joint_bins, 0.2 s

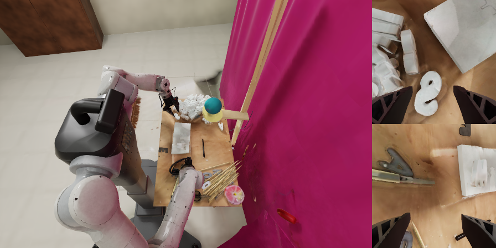R joints -50 -56 10 -102 -44 -19 49, 272 62 102, -5 51 -86, 10 86 51, 56. L joints 137 -38 -115 -80 -11 5 -50, 189 502 57, 33 -26 -91, -63 -78 -1, 47. Camera 256 -292 1060, 1 57 -82, 100 -2 0

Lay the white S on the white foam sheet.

128 128 128 128 128 128 128 183 117 140 140 152 131 96 116 149
